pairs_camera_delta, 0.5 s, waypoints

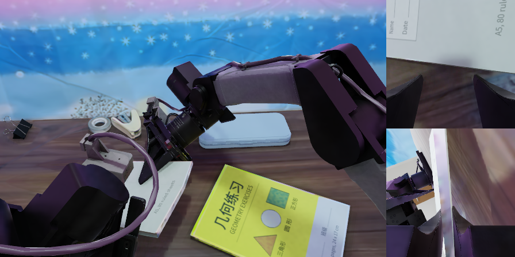R -90 91 624, -78 63 -1, 46 58 67, 9. L -125 174 529, 20 5 98, 96 18 -21, 66. Camera 532, 0 -75 -66

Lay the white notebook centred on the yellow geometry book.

R: position x=-5 y=-52 z=-30 rotation rx=+2.4 ry=-4.3 rz=+5.1 grip=-9 | L: rotation rx=-0.1 ry=+0.1 rz=+0.1 grip=+1
